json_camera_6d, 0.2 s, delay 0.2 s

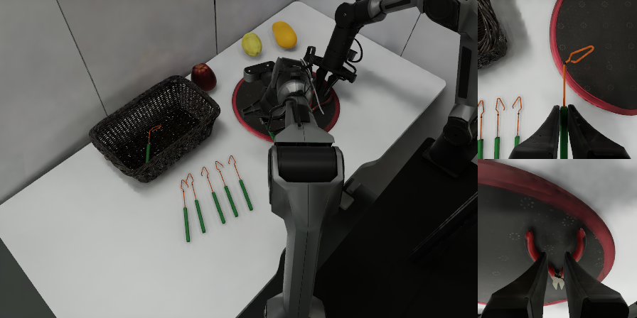R 236 -195 1092, -20 75 63, 81 49 -33, 18. L 63 -99 919, -15 25 96, 93 -29 22, 7. Camera 839, 1 -55 -84
{"right": {"position": [0.236, -0.195, 1.092], "rotation": [0.555, -0.439, 0.707, 0.807, 0.492, -0.328], "gripper": 0.018}, "left": {"position": [0.063, -0.099, 0.919], "rotation": [-0.328, -0.926, 0.190, 0.933, -0.286, 0.216], "gripper": 0.007}}

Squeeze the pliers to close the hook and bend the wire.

{"right": {"position": [0.236, -0.185, 1.103], "rotation": [0.546, -0.444, 0.711, 0.813, 0.485, -0.322], "gripper": 0.018}, "left": {"position": [-0.006, -0.103, 0.911], "rotation": [-0.263, -0.947, 0.187, 0.958, -0.234, 0.163], "gripper": 0.000}}
